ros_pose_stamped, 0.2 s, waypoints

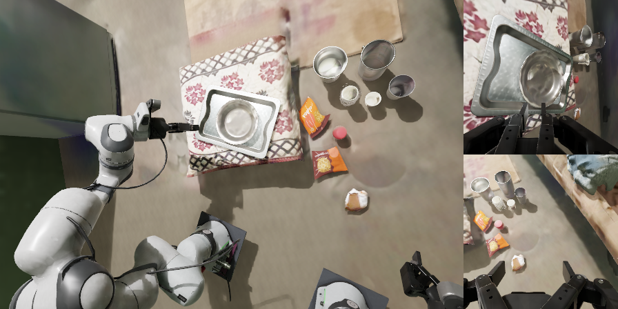R 349 -333 334, 46 -1 -89, 2 -100 2, 88. L 441 421 146, 26 -57 -78, 22 -75 63, 23. Camera 491 -58 961, -11 35 -93, 29 -88 -36
right_pose: {position: {x: 0.3491, y: -0.3327, z: 0.3339}, orientation: {x: 0.972, y: 0.011, z: 0.235, w: 0.008}}
right_gripper: {position: 0.0884}
left_pose: {position: {x: 0.4410, y: 0.4211, z: 0.1464}, orientation: {x: 0.931, y: 0.148, z: 0.090, w: 0.322}}
left_gripper: {position: 0.0234}

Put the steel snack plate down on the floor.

left_pose: {position: {x: 0.4643, y: 0.4275, z: 0.1059}, orientation: {x: 0.914, y: 0.144, z: 0.068, w: 0.374}}
left_gripper: {position: 0.0242}
